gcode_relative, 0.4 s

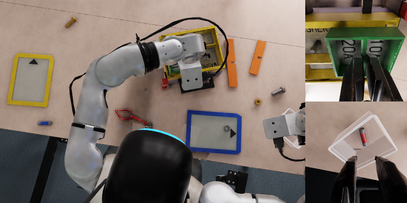R 252 -320 87, 7 -17 -98, 89 45 -2, 24. L 333 14 95, 12 7 -99, -47 88 1, 4. Camera 56 7 920, 17 6 -98, 30 -95 0

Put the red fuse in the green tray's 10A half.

T1 G91 G1 X0.0 Y0.0 Z0.0 A0.0 B0.0 C0.0 S23.4
T2 G91 G1 X0.2 Y0.1 Z-17.0 A0.1 B-0.1 C0.1 S0.0
